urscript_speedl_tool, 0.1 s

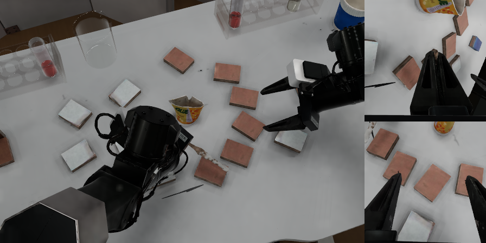R 165 653 347, -83 56 1, 1 0 100, 70. L -1 658 284, 40 69 61, 52 -71 48, 4. Camera 741, 0 90 44, 100 0 0

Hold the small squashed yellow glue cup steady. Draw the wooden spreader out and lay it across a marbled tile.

speedl(in_tool([0.004, -0.001, 0.012, 0.00, 0.00, 0.00]), a=5) # right
rq_move(61) # right
speedl(in_tool([-0.026, -0.064, 0.047, 0.45, -0.22, -0.52]), a=5) # left
rq_move(255) # left
